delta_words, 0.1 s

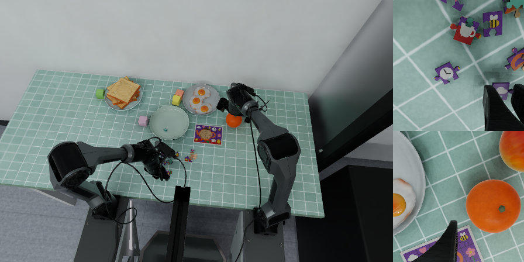R 180 878 543, 12 97 22, 88 0 -48, 99. L -146 954 303, -1 100 -1, 79 0 -61, 20. Camera 979, 2 89 46, 100 -2 0

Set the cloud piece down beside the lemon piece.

R right 0 tipaway 0 open 1 L right 2 up 14 away 2 tipaway 1 close 2
